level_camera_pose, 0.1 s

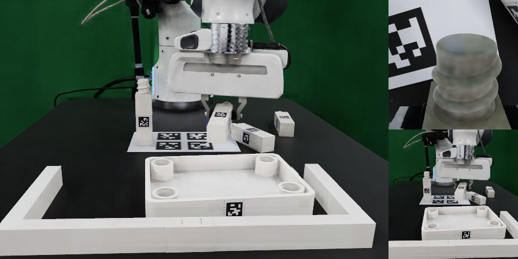R 55 159 649, -1 100 -1, 98 1 -20, 30. Camera 232, 0 28 96, 100 -1 0
R514540412499600499598501480030

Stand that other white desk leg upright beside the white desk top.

R513538411505598521599498487018
